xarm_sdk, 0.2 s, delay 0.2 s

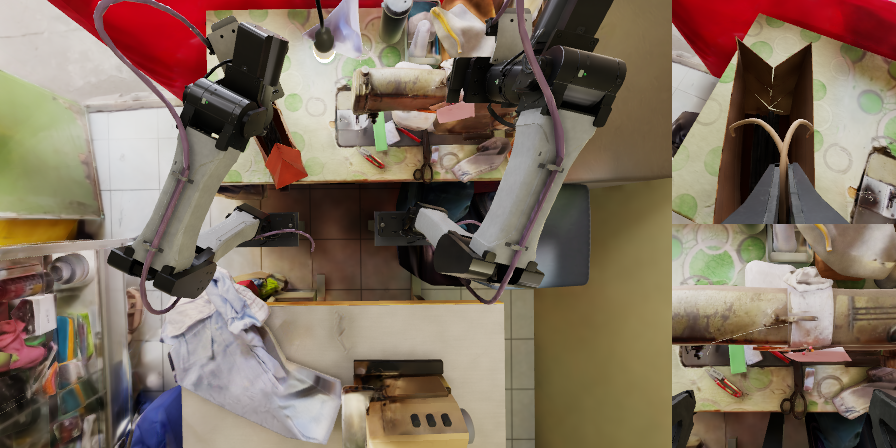R 275 -264 364, 47 1 -88, 0 -100 -2, 90. L 295 169 347, 64 26 -72, 39 -92 2, 4. Camera 11 2 881, -1 0 -100, -1 -100 0
right.set_servo_cartesian([274.5, -264.3, 363.6, -178.9, -28.1, -0.6])
right.set_gripper_position(850)
left.set_servo_cartesian([294.7, 168.7, 347.2, 178.0, -43.7, 24.6])
left.set_gripper_position(34)

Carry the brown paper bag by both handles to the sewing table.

right.set_servo_cartesian([274.5, -264.3, 363.7, -178.8, -28.1, -0.6])
left.set_servo_cartesian([349.7, 188.8, 354.5, 171.7, -51.7, 33.7])
left.set_gripper_position(0)
